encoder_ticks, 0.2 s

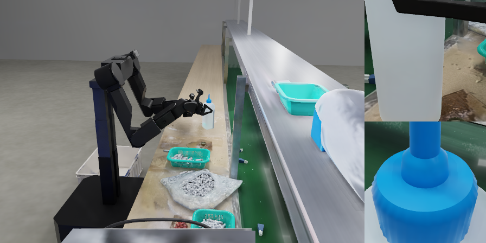R joints -23 3 19 -100 -16 8 49, 528 -20 205, 81 50 -31, 53 -85 -1, 62. L joints 16 -18 -13 88 31 -44 -17, 466 65 147, 53 -85 -4, -85 -53 1, 99. Camera 554 -1829 788, -9 93 -34, 100 10 0
1784,2078,2269,911,1862,2134,2609,62,2230,1846,1897,3049,2402,1542,1858,99

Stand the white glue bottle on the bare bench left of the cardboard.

1787,2076,2270,909,1861,2133,2609,21,2231,1844,1896,3052,2404,1547,1848,99
